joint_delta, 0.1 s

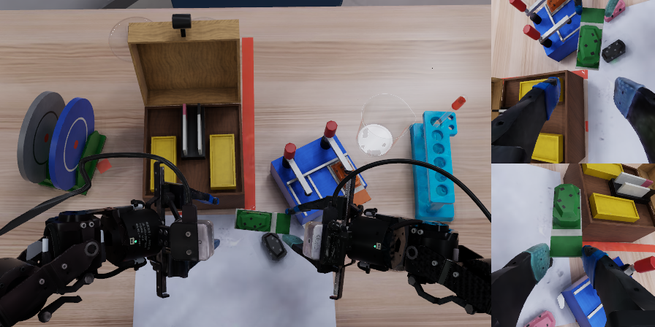R joints 24 51 -70 85 2 16 19, 248 -50 110, 32 82 -48, 91 -12 39, 28. L joints -17 -55 53 103 -1 -29 0, 243 48 148, 29 -74 -60, -90 0 -44, 45. Camera 29 10 901, 36 0 -93, -1 -100 0

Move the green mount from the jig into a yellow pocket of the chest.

R529470518485439561513472 L479488535503487520497501
